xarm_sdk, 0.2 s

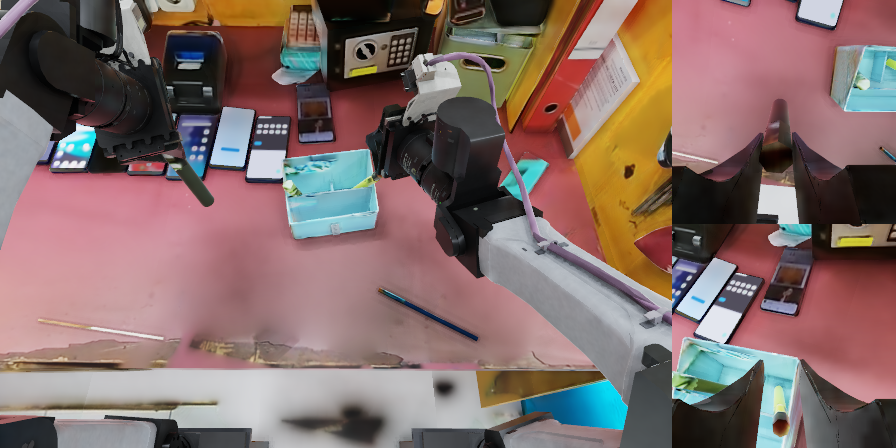R 428 -66 188, 87 41 -26, 38 -91 -17, 26. L 348 206 259, 54 1 -84, 20 -97 11, 21. Camera 31 -1 667, 46 0 -89, 0 -100 0
right.set_servo_cartesian([427.8, -65.9, 188.0, -147.7, -71.8, -8.1])
right.set_gripper_position(250)
left.set_servo_cartesian([347.8, 206.2, 259.4, 172.2, -31.8, 15.8])
left.set_gripper_position(201)

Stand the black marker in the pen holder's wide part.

right.set_servo_cartesian([413.8, -69.2, 210.3, -171.5, -69.8, 21.2])
right.set_gripper_position(247)
left.set_servo_cartesian([369.0, 182.4, 267.4, 171.2, -31.4, 23.3])
left.set_gripper_position(0)
